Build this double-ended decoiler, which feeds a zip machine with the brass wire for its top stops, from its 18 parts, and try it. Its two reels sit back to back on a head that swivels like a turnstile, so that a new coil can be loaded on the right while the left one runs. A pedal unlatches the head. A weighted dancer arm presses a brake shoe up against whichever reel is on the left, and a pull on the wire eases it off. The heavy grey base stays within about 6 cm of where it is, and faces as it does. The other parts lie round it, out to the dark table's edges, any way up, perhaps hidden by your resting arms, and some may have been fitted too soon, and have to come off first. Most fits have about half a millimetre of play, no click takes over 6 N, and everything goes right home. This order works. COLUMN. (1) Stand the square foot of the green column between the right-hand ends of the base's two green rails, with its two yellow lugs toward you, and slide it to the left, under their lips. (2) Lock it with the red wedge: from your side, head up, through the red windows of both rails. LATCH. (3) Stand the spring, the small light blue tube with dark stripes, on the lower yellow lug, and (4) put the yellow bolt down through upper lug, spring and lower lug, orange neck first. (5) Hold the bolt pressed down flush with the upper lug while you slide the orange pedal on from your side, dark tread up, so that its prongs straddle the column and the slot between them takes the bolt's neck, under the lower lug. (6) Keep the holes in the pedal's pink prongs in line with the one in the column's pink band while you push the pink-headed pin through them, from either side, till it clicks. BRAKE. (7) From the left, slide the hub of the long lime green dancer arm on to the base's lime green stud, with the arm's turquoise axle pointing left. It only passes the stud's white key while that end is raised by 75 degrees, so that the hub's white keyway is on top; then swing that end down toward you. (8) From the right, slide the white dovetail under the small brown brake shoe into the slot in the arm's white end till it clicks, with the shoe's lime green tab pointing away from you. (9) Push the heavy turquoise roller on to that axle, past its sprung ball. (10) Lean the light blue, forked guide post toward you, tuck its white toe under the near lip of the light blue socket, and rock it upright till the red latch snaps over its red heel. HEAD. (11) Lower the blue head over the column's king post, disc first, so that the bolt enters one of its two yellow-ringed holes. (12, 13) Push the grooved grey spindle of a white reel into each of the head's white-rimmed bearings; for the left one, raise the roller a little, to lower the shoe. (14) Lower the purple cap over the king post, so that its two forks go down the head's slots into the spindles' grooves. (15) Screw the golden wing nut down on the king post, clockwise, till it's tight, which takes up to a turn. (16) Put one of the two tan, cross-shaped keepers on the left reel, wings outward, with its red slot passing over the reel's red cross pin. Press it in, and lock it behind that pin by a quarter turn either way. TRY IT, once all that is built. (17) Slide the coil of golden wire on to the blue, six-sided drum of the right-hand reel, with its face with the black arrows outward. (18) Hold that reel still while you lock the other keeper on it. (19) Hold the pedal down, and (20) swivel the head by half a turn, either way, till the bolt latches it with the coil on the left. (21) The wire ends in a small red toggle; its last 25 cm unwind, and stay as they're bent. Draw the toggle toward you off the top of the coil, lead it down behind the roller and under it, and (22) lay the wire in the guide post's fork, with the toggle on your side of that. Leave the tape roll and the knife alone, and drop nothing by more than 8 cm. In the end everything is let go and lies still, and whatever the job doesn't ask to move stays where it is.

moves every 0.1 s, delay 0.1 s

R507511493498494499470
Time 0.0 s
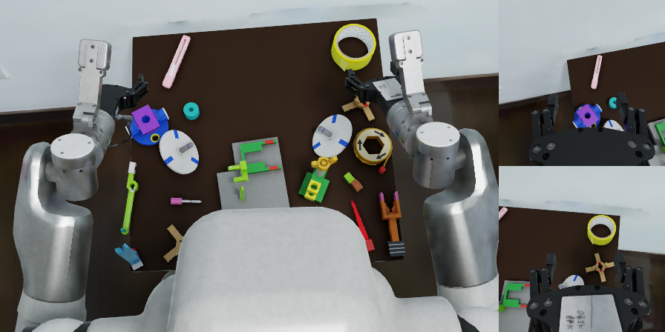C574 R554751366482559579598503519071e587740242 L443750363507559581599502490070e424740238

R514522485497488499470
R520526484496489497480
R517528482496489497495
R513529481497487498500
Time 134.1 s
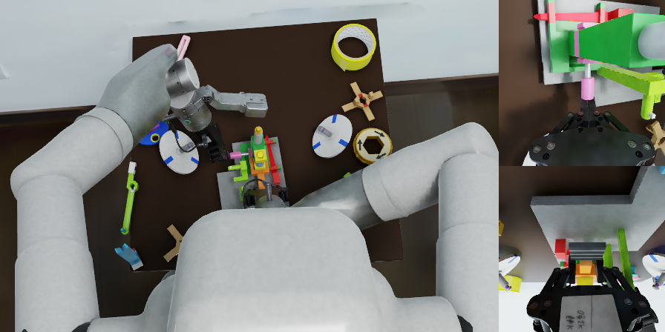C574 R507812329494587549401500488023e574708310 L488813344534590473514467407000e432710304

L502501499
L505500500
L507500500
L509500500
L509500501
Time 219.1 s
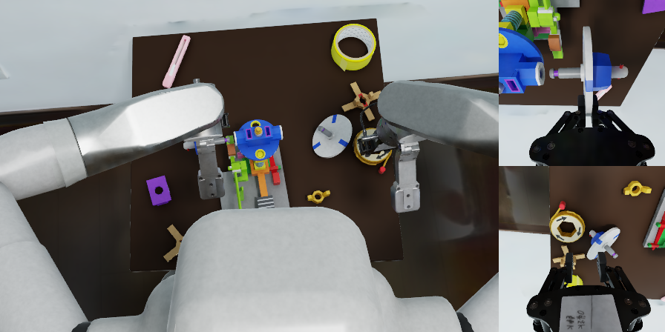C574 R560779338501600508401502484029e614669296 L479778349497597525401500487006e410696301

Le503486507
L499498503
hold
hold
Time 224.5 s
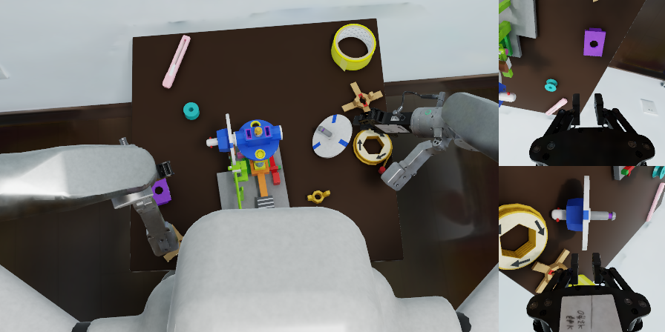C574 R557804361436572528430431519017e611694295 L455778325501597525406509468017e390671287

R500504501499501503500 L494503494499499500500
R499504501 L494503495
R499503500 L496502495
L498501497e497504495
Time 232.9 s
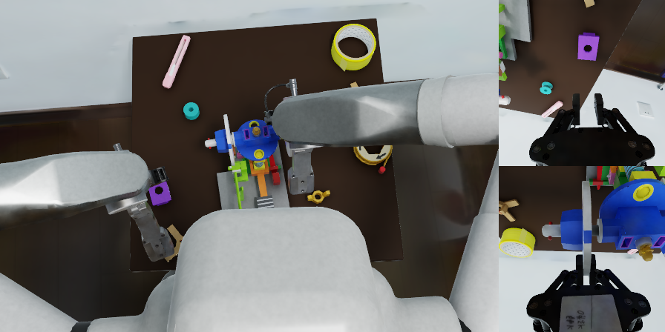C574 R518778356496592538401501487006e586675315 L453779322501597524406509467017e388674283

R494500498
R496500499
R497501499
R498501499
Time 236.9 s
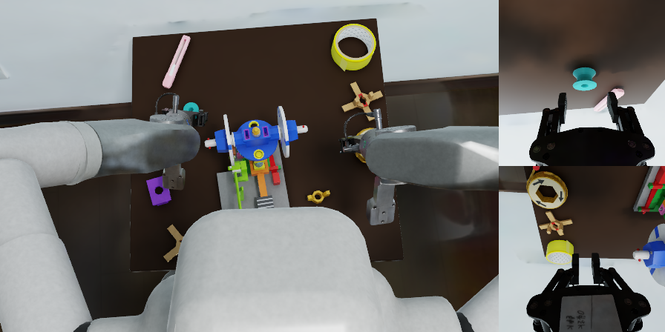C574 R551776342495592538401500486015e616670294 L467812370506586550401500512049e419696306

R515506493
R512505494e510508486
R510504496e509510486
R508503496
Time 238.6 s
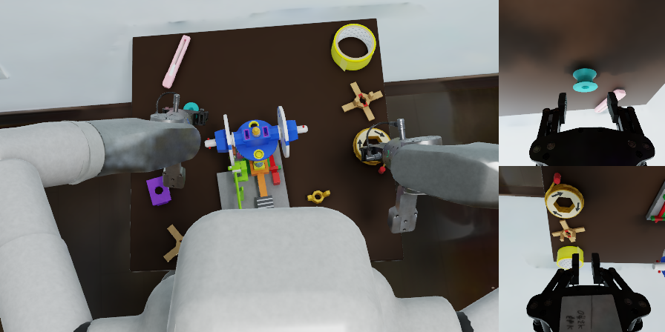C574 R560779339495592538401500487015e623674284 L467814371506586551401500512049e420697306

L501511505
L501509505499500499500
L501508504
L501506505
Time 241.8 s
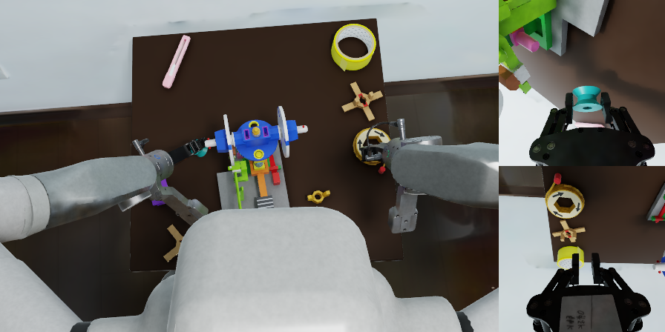C574 R560779339495592538401500487015e623674284 L473810349543576549425560472033e398702287

L503493477493492484490
L503493476492492485490
L503493477492492485490
L504493477493493485490
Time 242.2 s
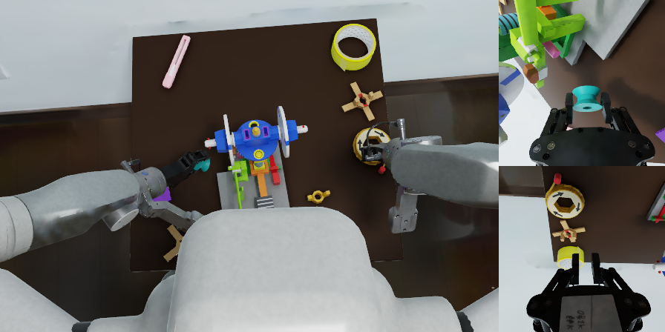C574 R560779339495592538401500487015e623674284 L475806339555568548448573456033e393703279

L503493476492493485490
L503493476491494485490
L503493478492494485490
L503493478491494485490e493503483
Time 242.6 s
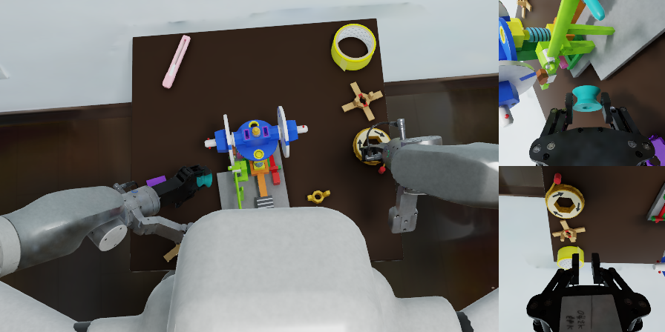C574 R560779339495592538401500487015e623674284 L477804331564561546467577445033e390703273

L504493476490494485490
L503492477491494485490
L504493476490495485490
L503494478490495486490
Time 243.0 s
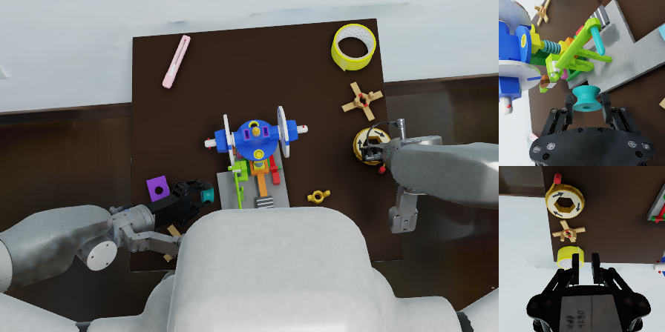C574 R560779339495592538401500487015e623674284 L479800321574551545490574433033e388704267

L500497488495497492490
L500498489495498494490
L501496488494498492490
L501497487494498492490
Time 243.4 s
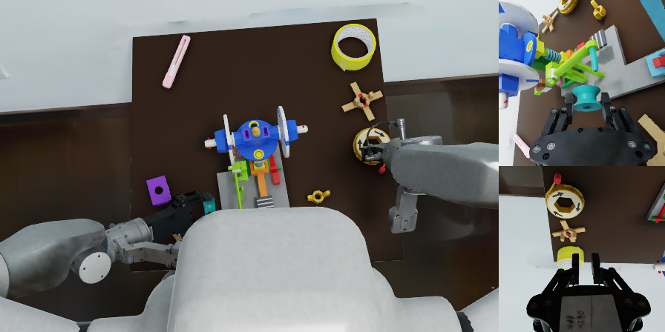C574 R560779339495592538401500487015e623674284 L480798315579543544505567426033e387704264

L500499490495498495490
L503500493497499496490
L506499495498500497490
L507499496498500497490
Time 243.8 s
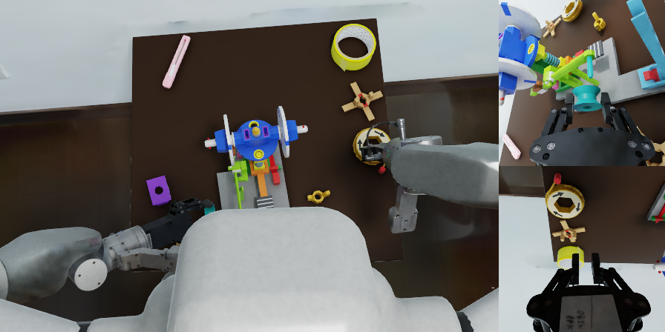C574 R560779339495592538401500487015e623674284 L480797312581540543510563423034e387705264

L508498496498500497490
L508499496498499497490
L505499497
L503500498
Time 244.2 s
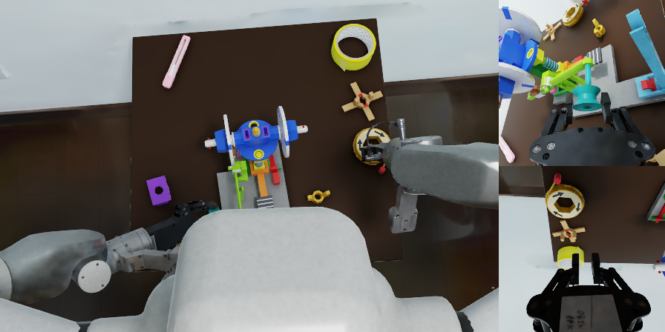C574 R560779339495592538401500487015e623674284 L483797311582538543513561421034e388706264

L502500499
L502499499
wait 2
L504500499500501501490
L506500500
L507499501
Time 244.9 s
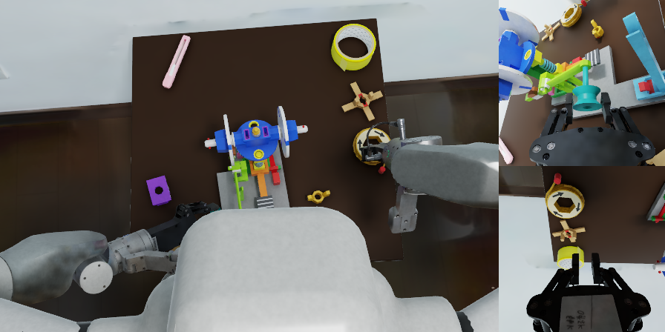C574 R560779339495592538401500487015e623674284 L484797311582539542512560421034e388706264

L507499501
L507499501
L507499501
L505501501
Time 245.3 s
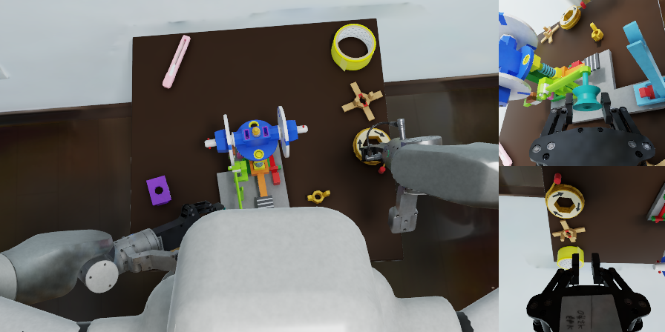C574 R560779339495592538401500487015e623674284 L486797311582539542512560421034e389707265

L504503501
L500506501
L499507500
L499506500
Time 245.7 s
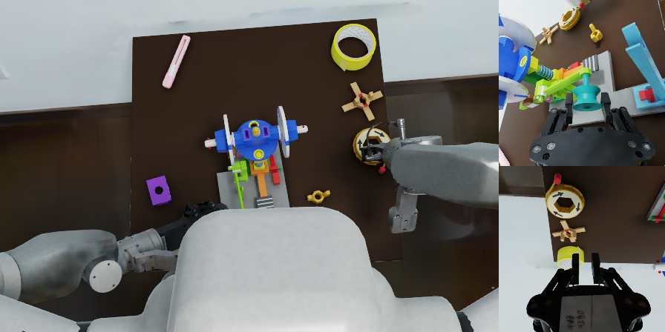C574 R560779339495592538401500487015e623674284 L487799311582539542512560421034e390708265

L500503500
hold
hold
hold
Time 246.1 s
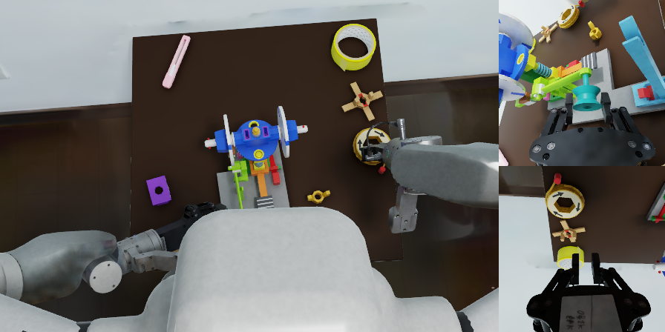C574 R560779339495592538401500487015e623674284 L487800311582539542512560421034e390709265

hold
L502500500502501501490
L504500501504501502490
L506499501505500501490
L508497501506500500490
L508498501505500500490
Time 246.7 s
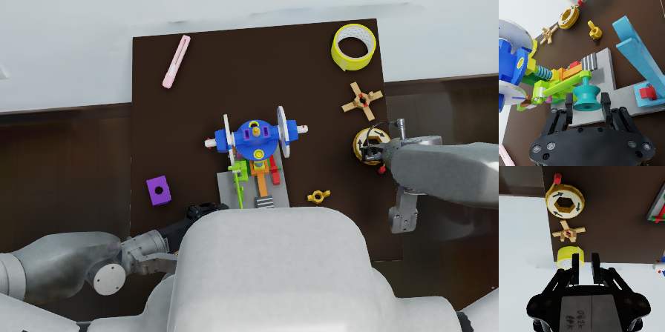C574 R560779339495592538401500487015e623674284 L488800311581538544510565425034e391710266

L507499501504500500490
L506499501
L506500501
L506500501
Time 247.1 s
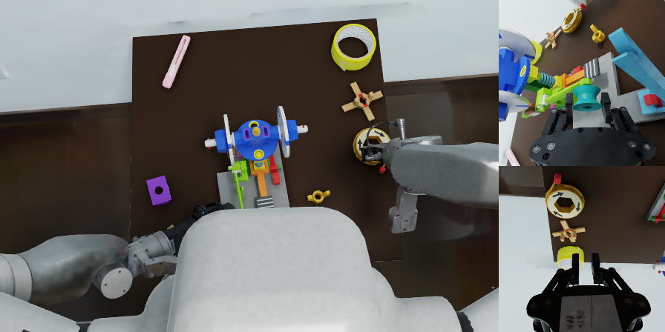C574 R560779339495592538401500487015e623674284 L491800311581536546509569428034e392712266

L506499501
L503500501
L502499501
L502499501
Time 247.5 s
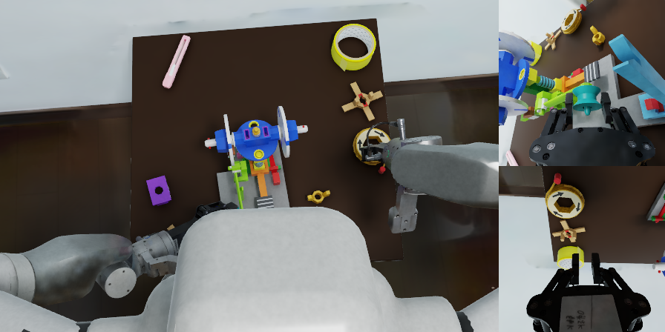C574 R560779339495592538401500487015e623674284 L492800312581537546509569428034e393712266

L502499501
L502499501
L502498501
L502498501
L502498501
L501499500
hold
L501499500501500500514
L501499500501500500513
L501499500500499500510
hold
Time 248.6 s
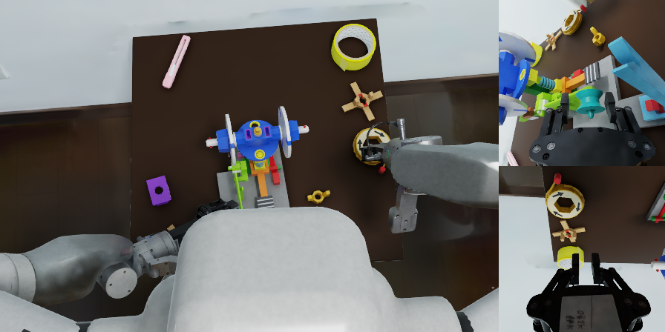C574 R560779339495592538401500487015e623674284 L493800312581536546509569429044e393712266

hold
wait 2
L487495495
L475490488
L466495492494499503525
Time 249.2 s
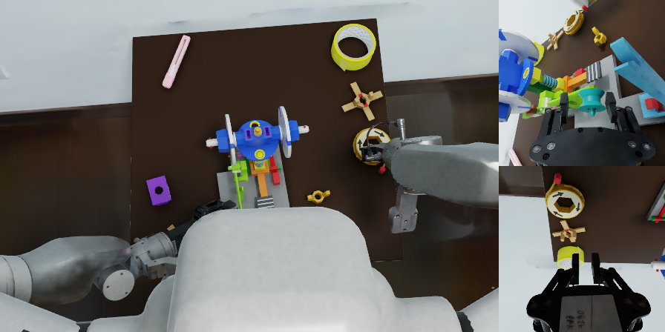C574 R560779339495592538401500487015e623674284 L490798310581536546510570429045e391710265

L465500499488498504524
L468503511485497506515
L473508515484496507500
L476507520485495506500
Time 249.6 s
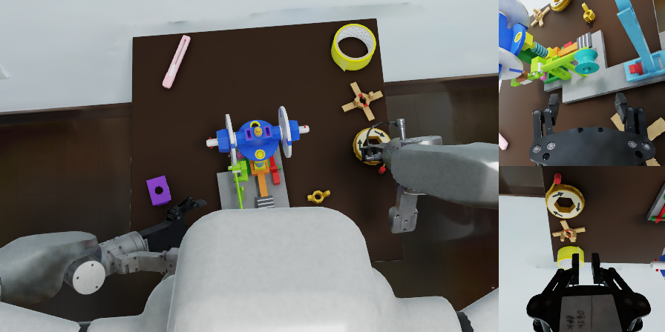C574 R560779339495592538401500487015e623674284 L475800311576552540509552415068e385701262

L475508519484495507500
L474508520485494508500
L474508520485494508500
L475509519485494508500
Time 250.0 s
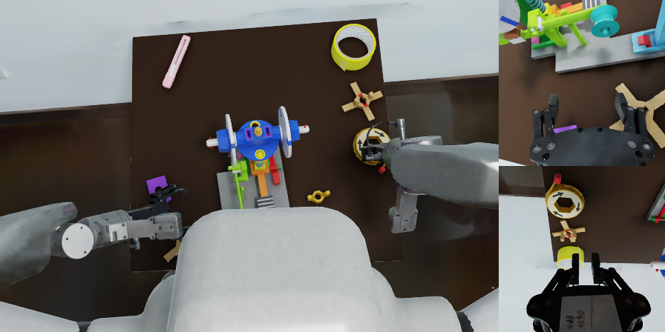C574 R560779339495592538401500487015e623674284 L465804316567568530513529405068e384697264

L474508521486493508500
L477508519487493507500
L481506517490494507500
L485505513492495506500e503503504
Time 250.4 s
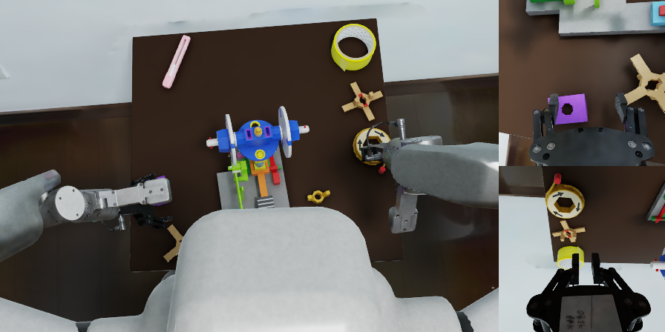C574 R560779339495592538401500487015e623674284 L455808322557580521520511403068e384696266

L493502508496498503500e502504501
L494503506497498502500
L493504504495497503500
L492503506495497503500
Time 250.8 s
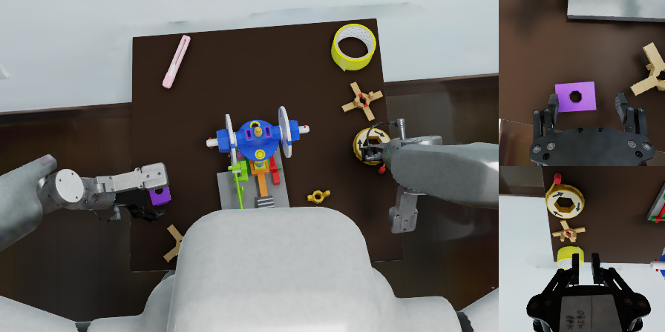C574 R560779339495592538401500487015e623674284 L452809324552583518524505403068e385697268

L494502507497498502500
L494502506497498502500
L494502505497498502500
L494502506497498502500
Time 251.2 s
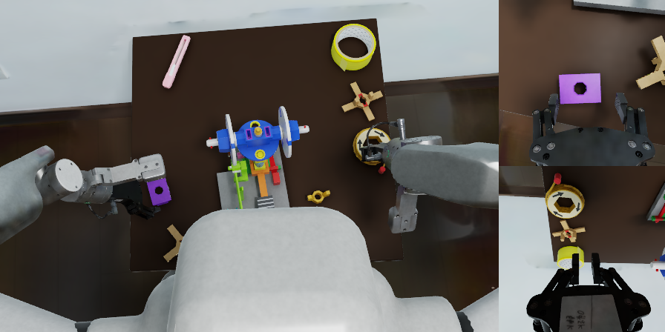C574 R560779339495592538401500487015e623674284 L449810326550585515527501404068e385697269

L496502504497499502500
L499500503
L500499502
hold
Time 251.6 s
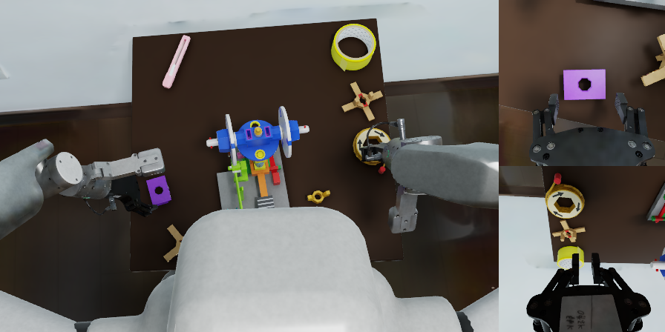C574 R560779339495592538401500487015e623674284 L448811327548587513528499404068e386697271

hold
L504508502
L507514503
L508514500500500500500
L506512500
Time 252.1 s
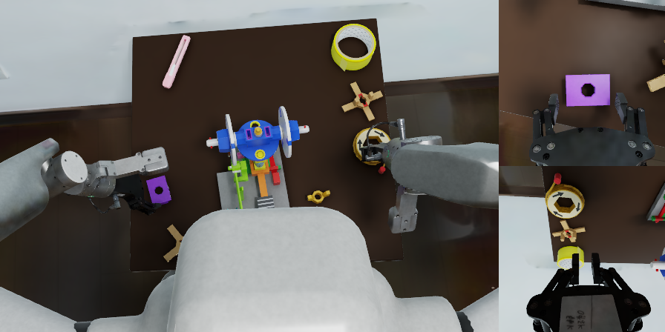C574 R560779339495592538401500487015e623674284 L450814328548587513528499404068e388699272

L505511499
L505510499
L504509498500500501500
L503507498
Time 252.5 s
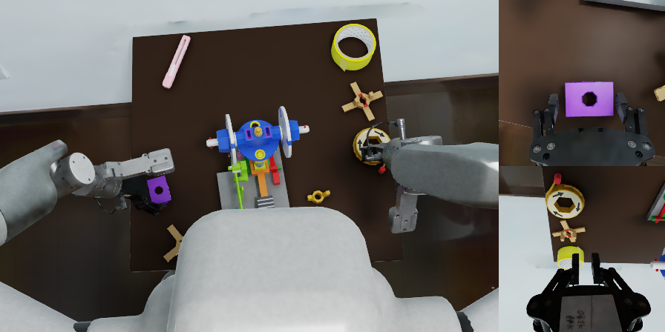C574 R560779339495592538401500487015e623674284 L452817329548587514528500404068e390702274

L503507498
L502508499
L502507498
L501504498500500500473
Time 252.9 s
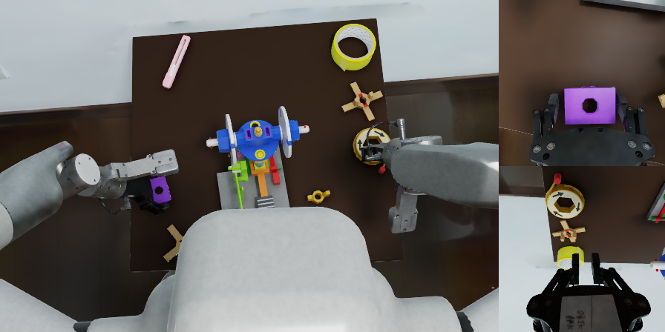C574 R560779339495592538401500487015e623674284 L453820329547587514528500404068e391704275

L500502498500500500473
L500502498500500500483
L500502498500500500487
L500502498500500500487
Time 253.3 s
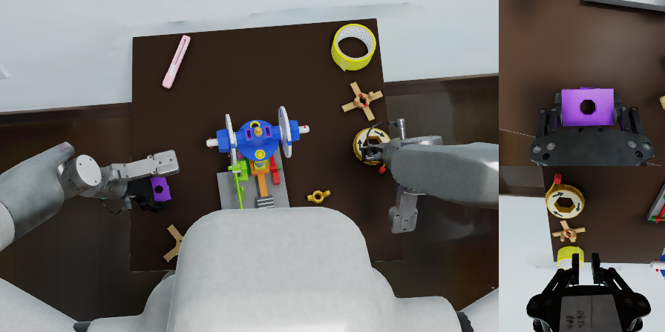C574 R560779339495592538401500487015e623674284 L453820329547587514529500404056e391704275

L500501498499500500487
L500502498
L499502498
L499501498
L500501498
L500501498
L499501498
L499501498
L500501498
L501484499
L503466499500501501490
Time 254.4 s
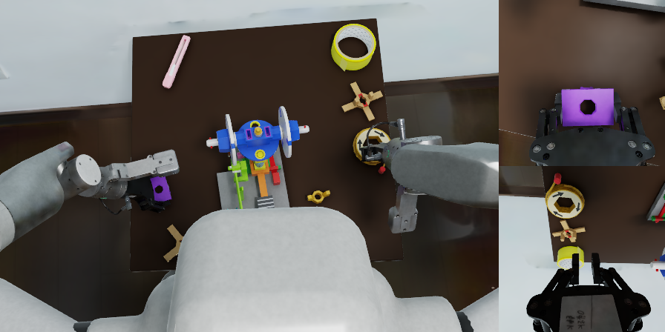C574 R560779339495592538401500487015e623674284 L453819328547587513528499404056e390702274

L507450505502502499490
L512444508502503498490
L515443510502502499490
L519444511502502499490
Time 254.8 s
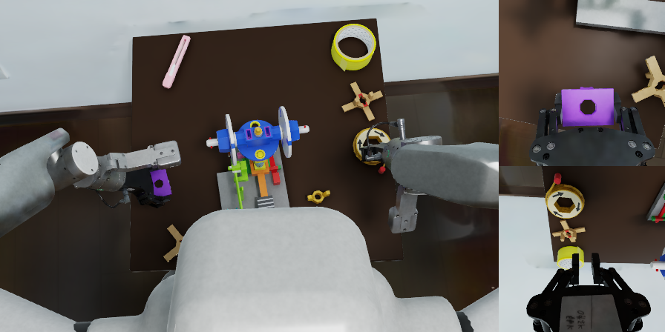C574 R560779339495592538401500487015e623674284 L456802329547587512526499403056e386695272

L524446512502503498490
L526447513502503498490
L531451514502503498490e503498508
L536454515502502498490e507502513
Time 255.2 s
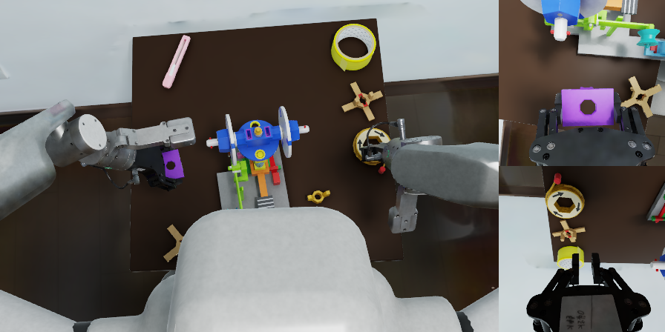C574 R560779339495592538401500487015e623674284 L466779333548587510523499403056e386690275

L544461515502503498490
L547465516502504498490
L543474515502503498490
L537483515
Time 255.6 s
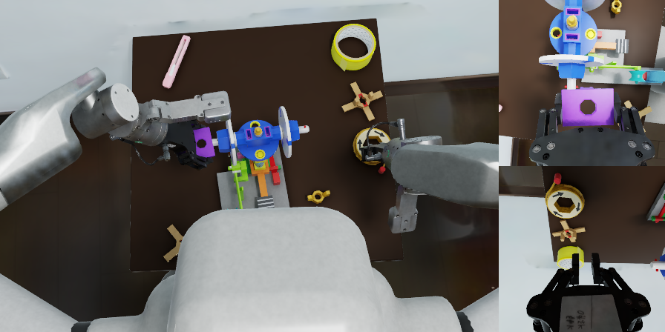C574 R560779339495592538401500487015e623674284 L483767339550586510519500402056e391692283

L535488514501501499490
L536492514501502499490
L534497513
L530500511501502499490
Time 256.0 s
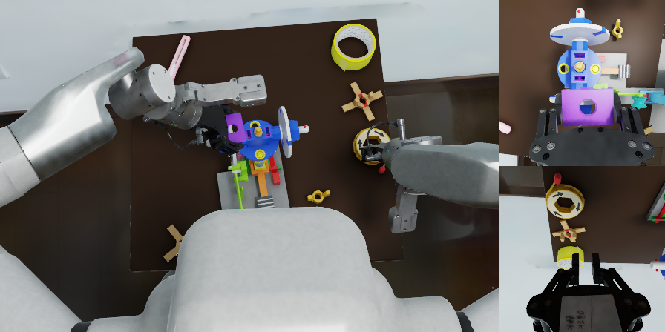C574 R560779339495592538401500487015e623674284 L495765343550586509518500402056e398694291

L522499509
L514505506e512510505
L509511504e509511502
L507511501
